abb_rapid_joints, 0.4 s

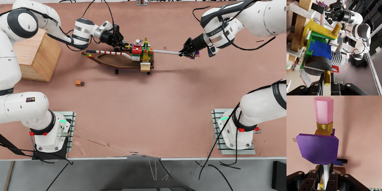R joints 6 1 20 -147 76 147 51, 403 -234 139, 4 63 -78, -100 4 -2, 17. L joints 10 58 -33 -97 -61 88 26, 422 97 198, -57 -79 20, 45 -10 89, 16. Camera -225 8 1027, 37 -1 -93, -2 -100 0
T_ROB_R: MoveAbsJ [6.1,1.1,20.5,-147.2,75.8,146.7,50.9], vmax, fine, tool0;
T_ROB_R: g_MoveTo 16.6;
T_ROB_L: MoveAbsJ [10.2,57.9,-32.5,-96.8,-60.5,88.2,26.0], vmax, fine, tool0;
T_ROB_L: g_MoveTo 15.8;

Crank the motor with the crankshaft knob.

T_ROB_R: MoveAbsJ [6.1,1.1,20.5,-147.2,75.7,146.7,50.9], vmax, fine, tool0;
T_ROB_R: g_MoveTo 0.3;
T_ROB_L: MoveAbsJ [10.1,58.0,-32.5,-96.7,-60.8,88.2,25.9], vmax, fine, tool0;
T_ROB_L: g_MoveTo 15.5;
